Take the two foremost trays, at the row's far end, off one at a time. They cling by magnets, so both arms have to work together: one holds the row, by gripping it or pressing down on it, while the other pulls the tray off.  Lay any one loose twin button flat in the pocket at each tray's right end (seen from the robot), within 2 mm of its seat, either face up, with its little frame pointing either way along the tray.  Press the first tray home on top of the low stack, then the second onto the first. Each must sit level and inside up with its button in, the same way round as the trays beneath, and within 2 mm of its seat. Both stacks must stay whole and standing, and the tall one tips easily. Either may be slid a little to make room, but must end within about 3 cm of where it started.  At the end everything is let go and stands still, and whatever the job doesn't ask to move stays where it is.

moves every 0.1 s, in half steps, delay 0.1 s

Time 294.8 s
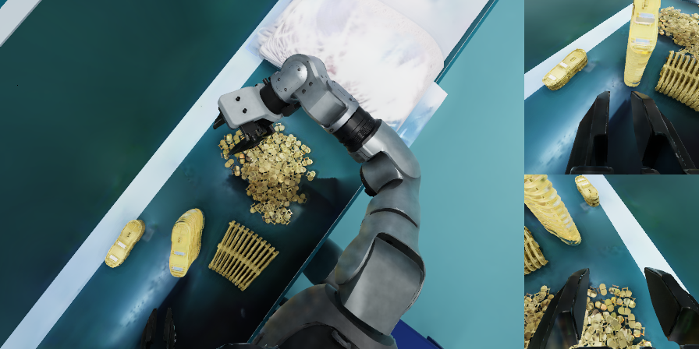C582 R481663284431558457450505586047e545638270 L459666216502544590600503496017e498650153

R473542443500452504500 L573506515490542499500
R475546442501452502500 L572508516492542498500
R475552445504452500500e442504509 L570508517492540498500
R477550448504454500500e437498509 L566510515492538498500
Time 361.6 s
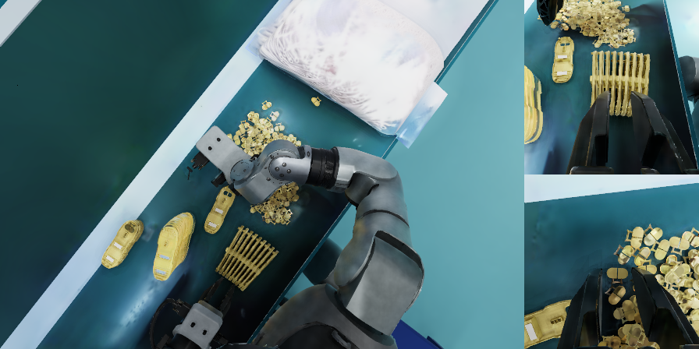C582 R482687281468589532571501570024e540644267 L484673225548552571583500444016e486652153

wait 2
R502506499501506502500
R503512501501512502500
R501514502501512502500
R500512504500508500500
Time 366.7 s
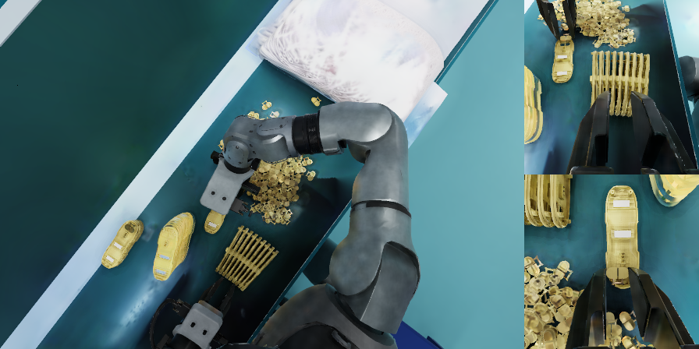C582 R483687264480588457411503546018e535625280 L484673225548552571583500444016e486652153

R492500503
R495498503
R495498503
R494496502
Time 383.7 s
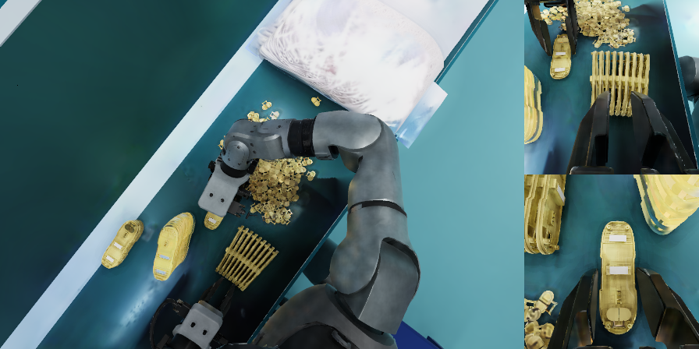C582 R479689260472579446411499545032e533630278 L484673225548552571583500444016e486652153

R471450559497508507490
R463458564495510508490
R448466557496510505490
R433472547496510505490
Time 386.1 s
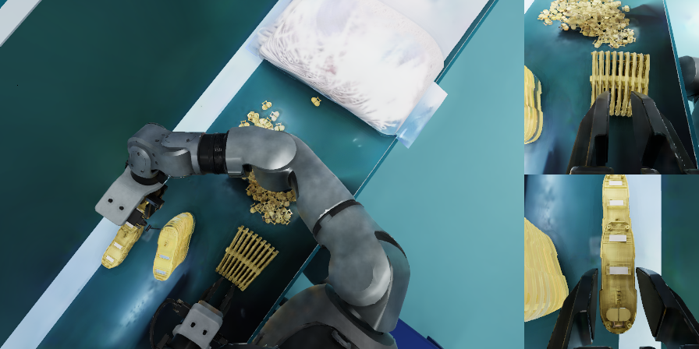C582 R443676256467580451418501557032e503627272 L484673225548552571583500444016e486652153

R482484483
R485484491
R488484493
R487484491
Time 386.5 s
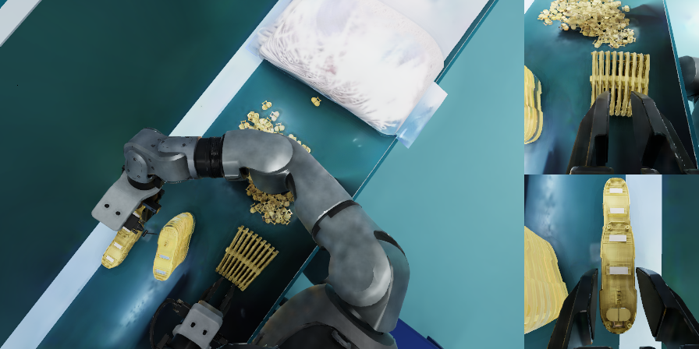C582 R442676255467580451418501557032e502627271 L484673225548552571583500444016e486652153

R487484491
R488484493
R491488494
R494492494
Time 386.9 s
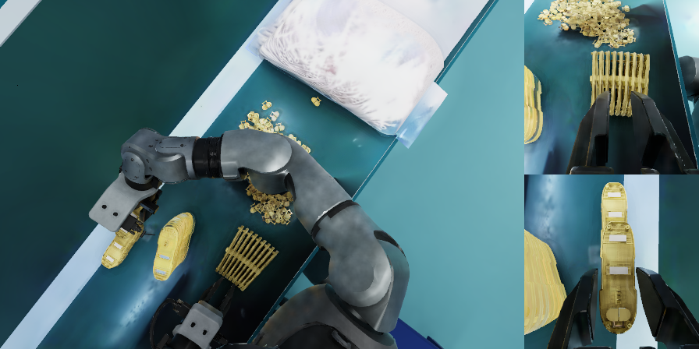C582 R441675254466580451417500556032e502627271 L484673225548552571583500444016e486652153

R495494496
R496496498
hold
hold
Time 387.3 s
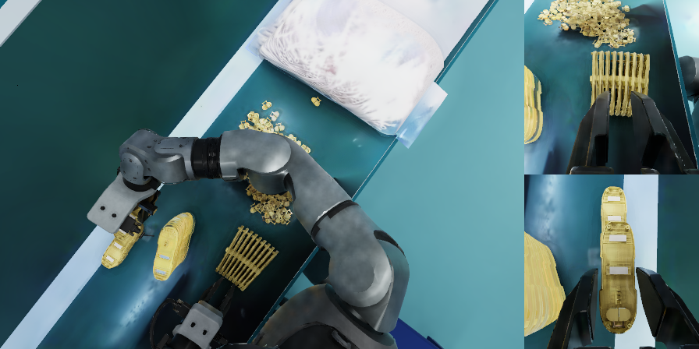C582 R441675254466580451417499555032e501626271 L484673225548552571583500444016e486652153

hold
hold
R490502485502500496490
R483502473506500494490
R485504472507502493490
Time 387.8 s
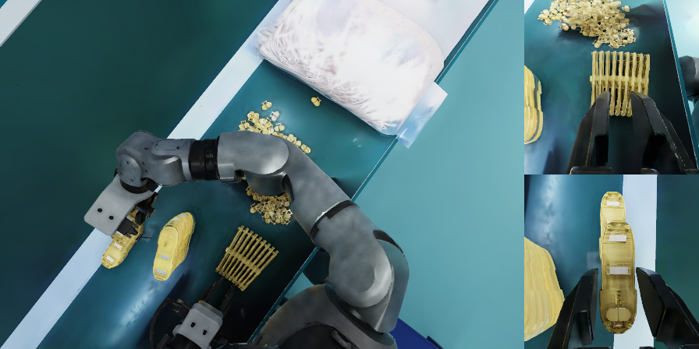C582 R439674252466580450416499555032e500626270 L484673225548552571583500444016e486652153

R494508490507504493490
R495508492506502494490
R492506488507500496490
R494508490507500496490
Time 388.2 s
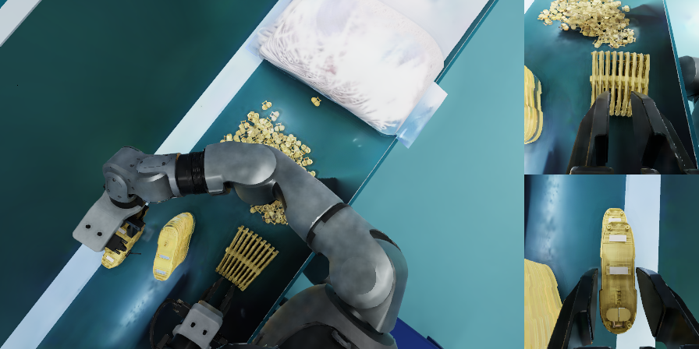C582 R437674247468582452417500555032e497625267 L484673225548552571583500444016e486652153

R496508493507500496490
R494506494505502497490
R493506493505502497490
R496506493505500497490
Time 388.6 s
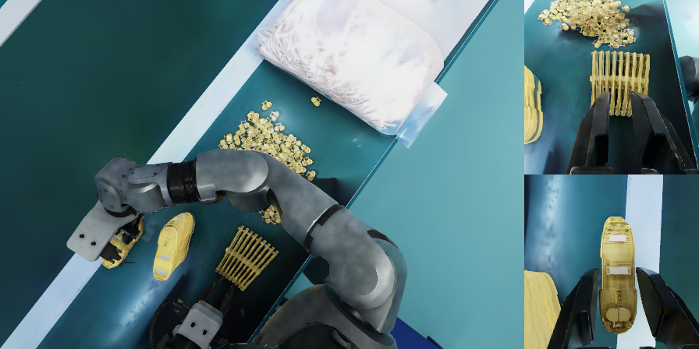C582 R435674245470583454416500555032e494625264 L484673225548552571583500444016e486652153

R499506498
R500506504
R503506505
R503506505
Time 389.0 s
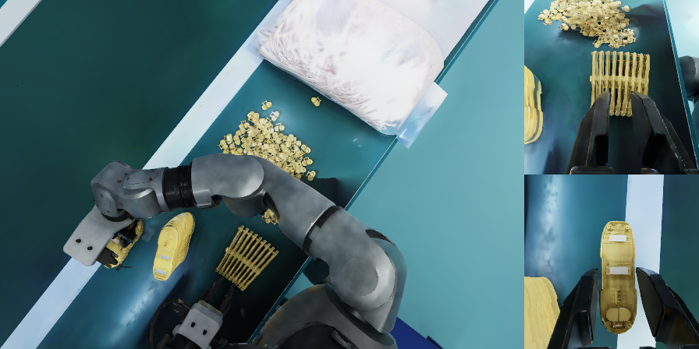C582 R434674244470584454416500555032e493624263 L484673225548552571583500444016e486652153

R502504503
R503504505
R502504503
hold
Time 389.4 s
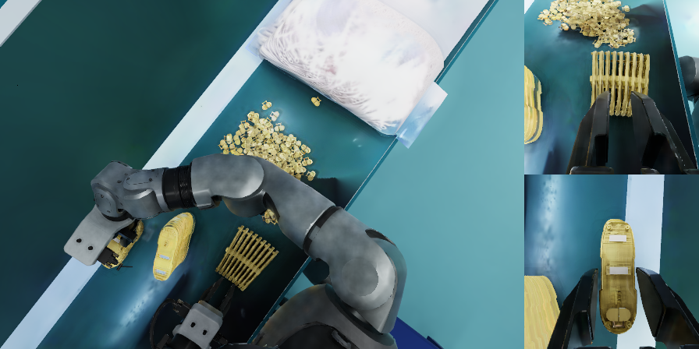C582 R435674244470584455416500555032e493624263 L484673225548552571583500444016e486652153

hold
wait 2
R494508490
R488514481499502498490
R487514483
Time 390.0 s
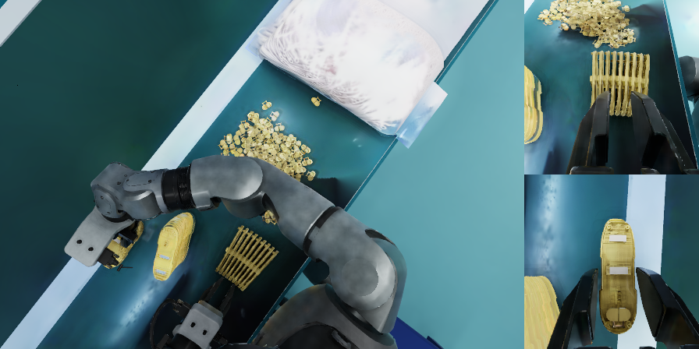C582 R434675243471584455416501555032e493625262 L484673225548552571583500444016e486652153

R490514492
R495516496
R496514498
R499516498
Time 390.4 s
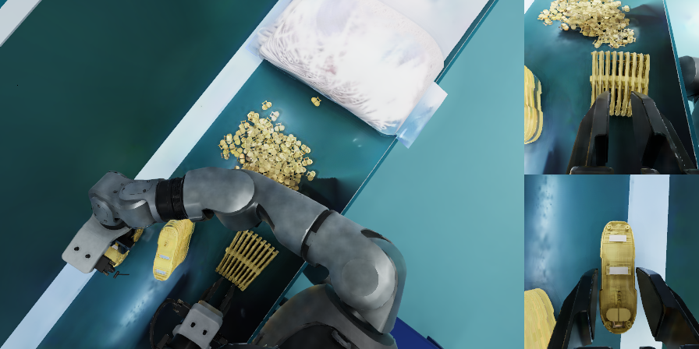C582 R433678241471584455417501556032e491625258 L484673225548552571583500444016e486652153

R500518500
R503520501
R504522502
R504516502
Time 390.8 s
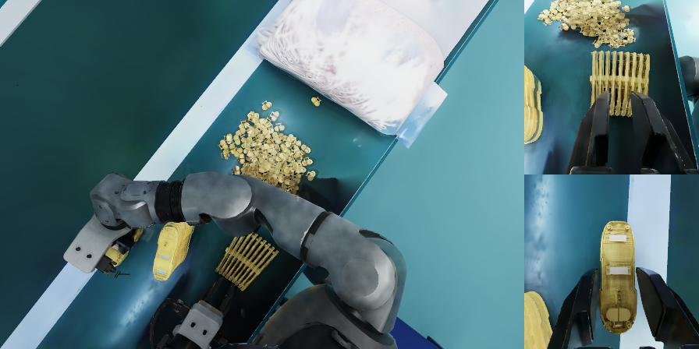C582 R432680241470584455417500555032e490626257 L484673225548552571583500444016e486652153

R503510501
R504508500
R503508501
R503508501
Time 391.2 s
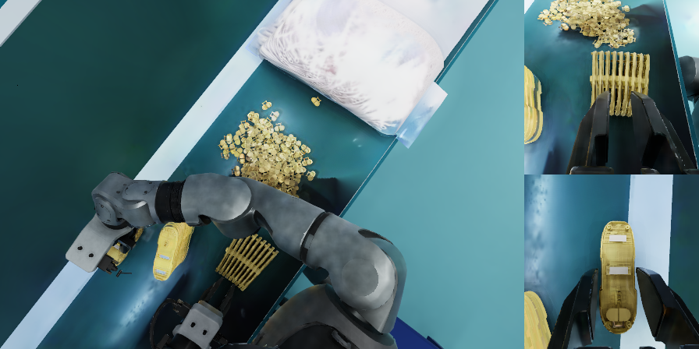C582 R432681241471584455417500555032e490626256 L484673225548552571583500444016e486652153

R503508501
R503506501
R503506501
R504506500
R504506500
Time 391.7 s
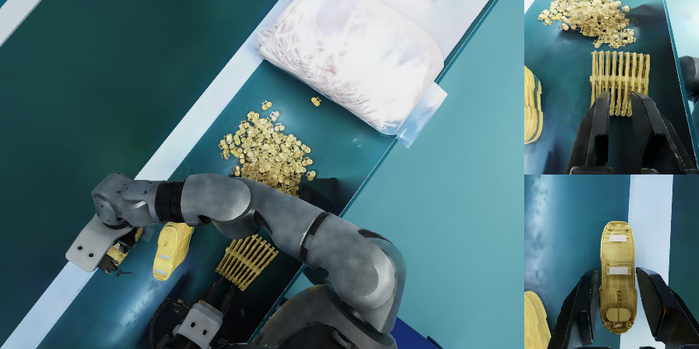C582 R432681241471584455417500555032e490626256 L484673225548552571583500444016e486652153

R504506500
R503508501
R503506501
R504506502
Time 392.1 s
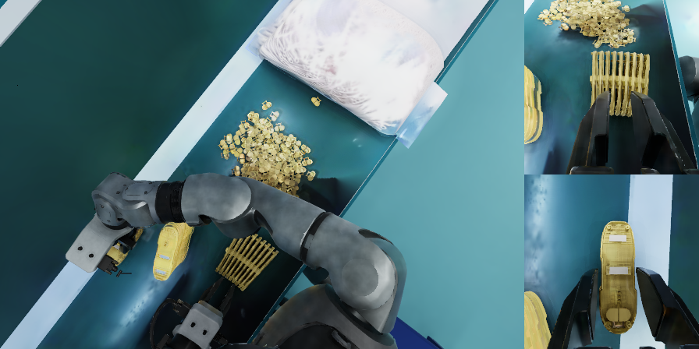C582 R432681241470584455417500555032e490626256 L484673225548552571583500444016e486652153

R504506500
R504506500
R503506501
R503506501
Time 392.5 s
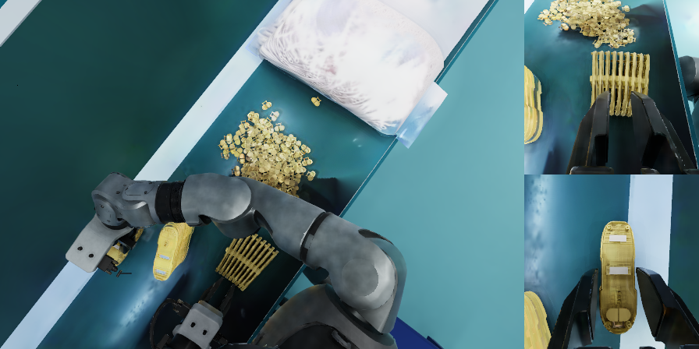C582 R432681241470584455417500555032e490626256 L484673225548552571583500444016e486652153

R503506501502500499514
R504506500502500499511
R504504500501500497506
R500496496
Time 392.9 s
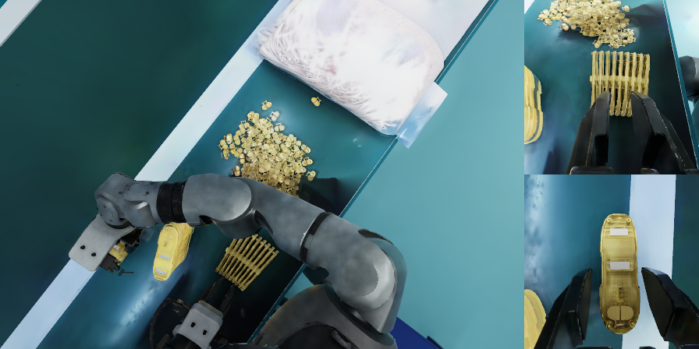C582 R433682241471585456417501556042e490627256 L484673225548552571583500444016e486652153

R497496499
R497496499
R499472503
R502450506
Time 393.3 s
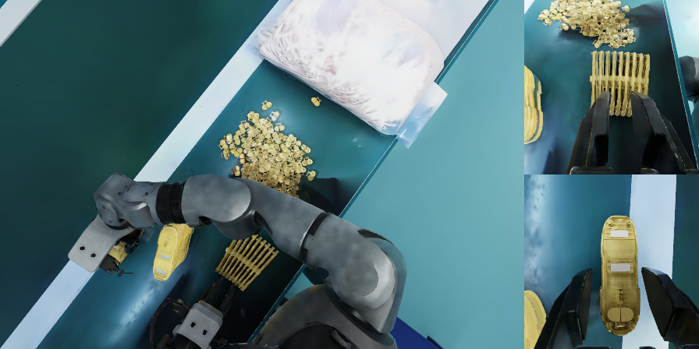C582 R433682241471585456417500556042e490626257 L484673225548552571583500444016e486652153

R518454524495500503500
R533468536490500504500
R530480533490500504500
R531486530490498506500
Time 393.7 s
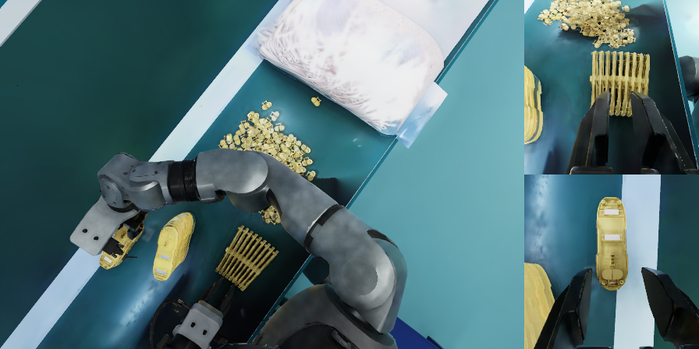C582 R437676249470585457417499556042e495625265 L484673225548552571583500444016e486652153

R530490533490498506500
R530490540490498506500
R521488525490498506500
R517490523492500505500
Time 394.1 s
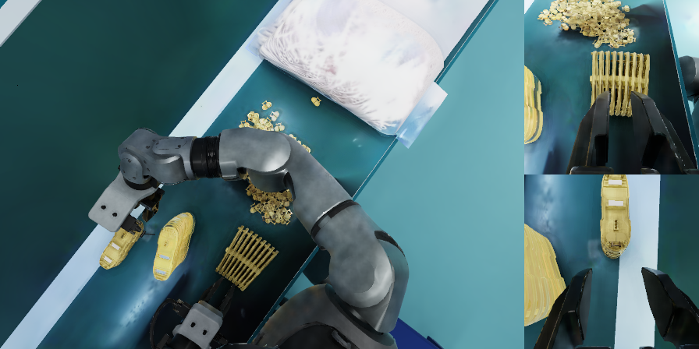C582 R443675256468583454417499556042e502625271 L484673225548552571583500444016e486652153

R515492519493500504500
R511492517493500504500
R509492513493500504500
R506492513495502503500
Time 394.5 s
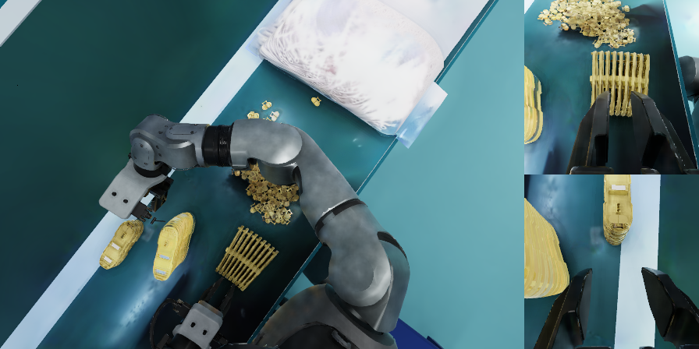C582 R446675260468581452416499555042e505625274 L484673225548552571583500444016e486652153

R507494515495504503500
R507494515494504502500
R507494515494502502500
R504494510495502503500
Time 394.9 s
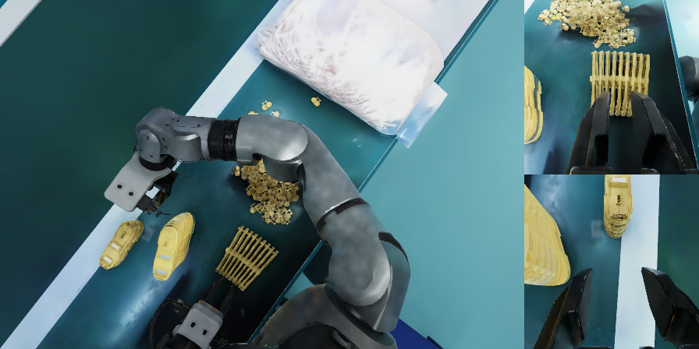C582 R447674262467581451416500555042e507625275 L484673225548552571583500444016e486652153

R500494507
R499494503
R497494499
R497494499
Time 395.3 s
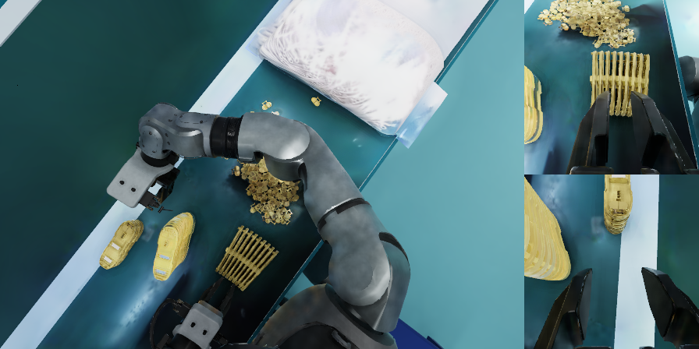C582 R448674263467580450416500555042e507625275 L484673225548552571583500444016e486652153

R497494499
R497496499
hold
hold
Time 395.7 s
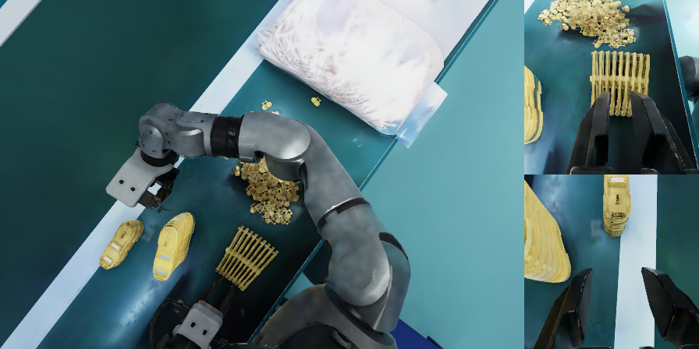C582 R448674263466579450417500555042e508626275 L484673225548552571583500444016e486652153

hold
hold
hold
hold
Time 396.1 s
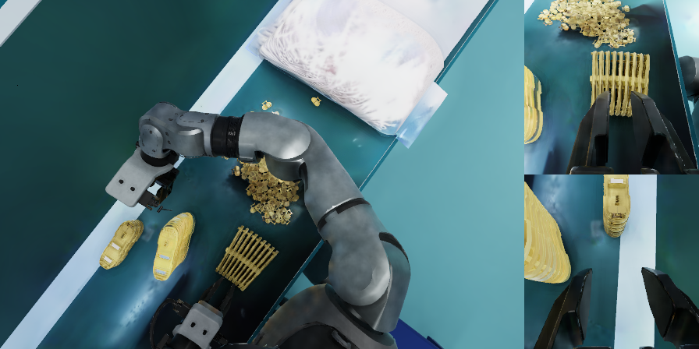C582 R447674263466579449417500555042e508626275 L484673225548552571583500444016e486652153

hold
hold
hold
hold
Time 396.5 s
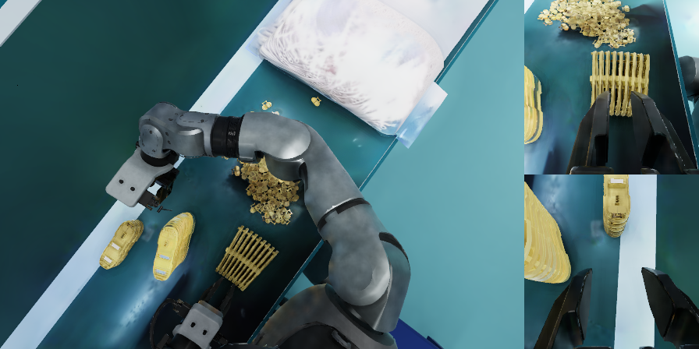C582 R448674263466579449417500555042e508626275 L484673225548552571583500444016e486652153

hold
hold
hold
hold
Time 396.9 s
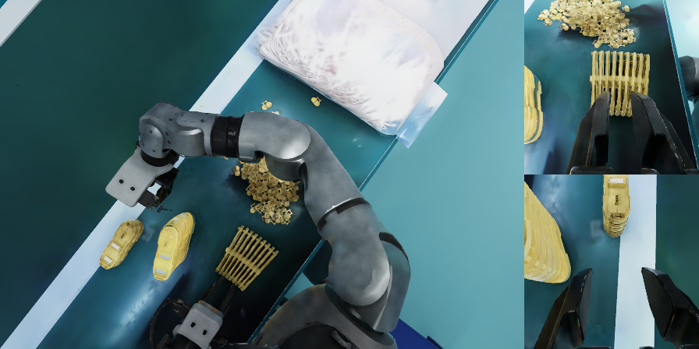C582 R448674263466579449417500556042e508626275 L484673225548552571583500444016e486652153

done
